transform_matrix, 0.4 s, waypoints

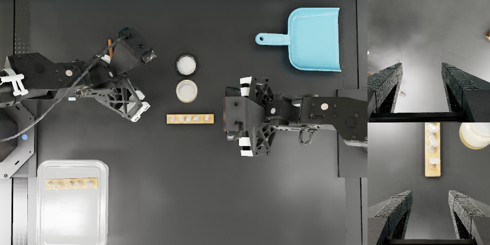R 31 -93 77, 0 54 -84, 100 0 0, 39. L 94 122 43, 1 -27 -96, -72 -67 19, 38. Camera 1 -4 778, 3 1 -100, -1 -100 -1
right matrix: 0.003 1.000 0.002 0.031 0.842 -0.003 0.540 -0.093 0.540 0.000 -0.842 0.077; gripper: 0.039
left matrix: 0.699 -0.715 0.005 0.094 -0.687 -0.673 -0.274 0.122 0.199 0.188 -0.962 0.043; gripper: 0.038

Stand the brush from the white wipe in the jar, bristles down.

right matrix: 0.002 1.000 0.001 0.033 0.842 -0.002 0.539 -0.088 0.539 0.000 -0.842 0.069; gripper: 0.038
left matrix: 0.888 -0.460 0.020 0.123 -0.447 -0.871 -0.202 0.138 0.111 0.170 -0.979 0.057
